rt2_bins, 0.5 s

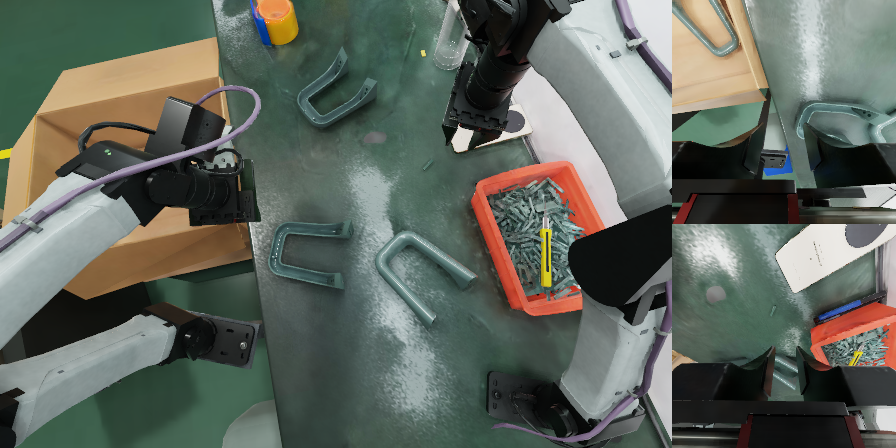R 407 -112 128, 18 -1 -98, -15 -99 -2, 33. L 224 260 93, 30 0 -95, 19 -98 6, 61. Camera 86 14 610, 27 13 -95, 17 -98 -8

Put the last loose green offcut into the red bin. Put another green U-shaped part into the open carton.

0 138 140 104 128 125 96 158 113 99 124 130 125 101 74
